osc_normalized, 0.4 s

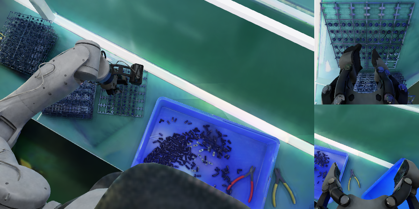R 461 -441 299, 75 33 -57, 39 -92 -2, 121. L 380 309 55, 12 -23 -97, -90 -43 -1, 19. Camera 181 38 977, 22 12 -97, 49 -87 0

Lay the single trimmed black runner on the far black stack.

[0.000, 0.000, 0.000, 0.000, 0.000, 0.000, -1.00, 0.014, -0.025, -0.069, 0.016, 0.006, -0.014, 0.70]
